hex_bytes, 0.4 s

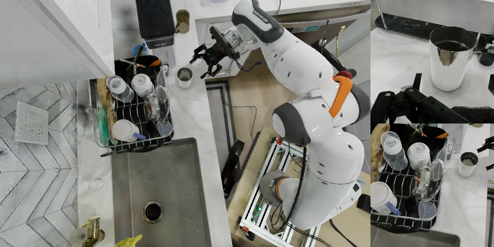R 47 755 414, -76 41 -50, -55 1 84, 87. Camera 1070, 0 98 21, 100 0 0

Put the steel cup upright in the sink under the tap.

7E6804A1B800800800000
